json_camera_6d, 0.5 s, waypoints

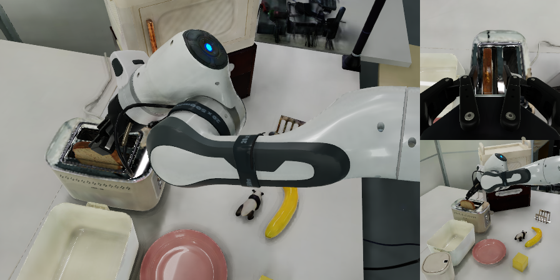R -228 -7 688, -65 34 68, 19 -79 58, 46. Camera 820, 0 -58 -82
{"arm": {"position": [-0.228, -0.007, 0.688], "rotation": [-0.736, -0.504, -0.453, 0.187, -0.794, 0.579], "gripper": 0.046}}

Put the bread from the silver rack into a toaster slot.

{"arm": {"position": [-0.189, -0.015, 0.663], "rotation": [-0.758, -0.488, -0.434, 0.185, -0.797, 0.574], "gripper": 0.046}}
